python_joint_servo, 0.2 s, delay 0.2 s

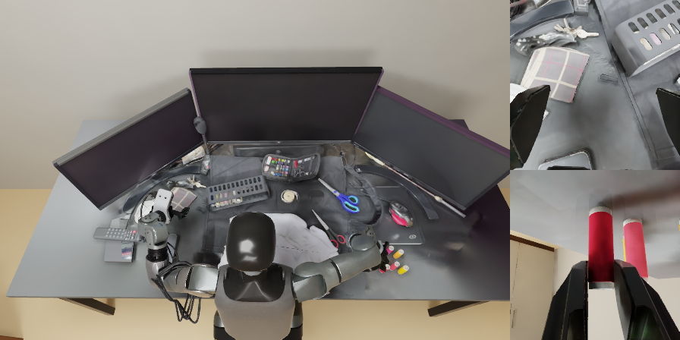R joints -64 -77 99 16 9 54 59, 132 -454 53, -40 -57 -71, 81 -58 1, 16. L joints -21 55 37 -23 -5 83 -67, 282 298 172, 73 -25 -63, -30 -95 4, 82. Camera -188 -16 1130, 55 4 -83, 5 -100 -1
right.servo_j([-1.124, -1.343, 1.726, 0.278, 0.158, 0.940, 1.031])
right.gripper.move(0.016)
left.servo_j([-0.368, 0.963, 0.641, -0.410, -0.082, 1.442, -1.163])
left.gripper.move(0.082)

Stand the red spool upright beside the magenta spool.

right.servo_j([-1.118, -1.327, 1.721, 0.298, 0.166, 0.931, 1.027])
right.gripper.move(0.032)
